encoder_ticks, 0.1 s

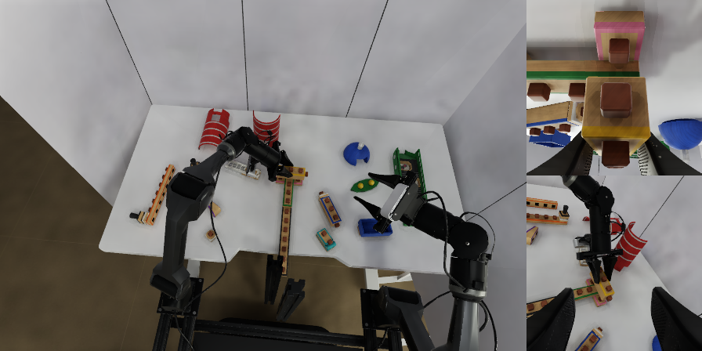R joints -6 44 -61 53 68 -81, 194 -165 360, 62 69 -38, 78 -47 41, 54. L joints -22 122 -96 -49 60 -86, 395 -2 80, -3 -71 -71, 100 -4 0, 31. Camera -149 49 993, 49 3 -87, 7 -100 1
1976,2554,1349,2650,2817,1130,54,1801,3437,959,1492,2730,1074,31

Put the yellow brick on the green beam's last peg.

1976,2554,1349,2650,2817,1130,56,1805,3445,964,1487,2724,1091,0
